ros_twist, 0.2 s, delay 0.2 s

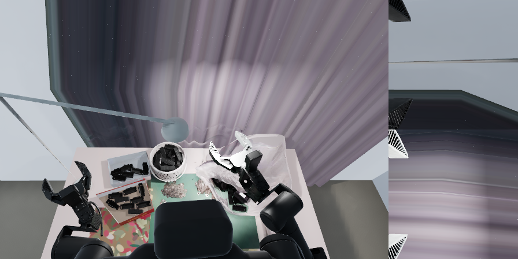R 470 -140 410, 90 43 -3, 43 -90 1, 108. L 366 472 334, 78 63 3, 63 -78 -1, 108. Camera -23 13 1131, 58 -5 -81, -2 -100 5

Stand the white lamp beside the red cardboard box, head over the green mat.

finished: true
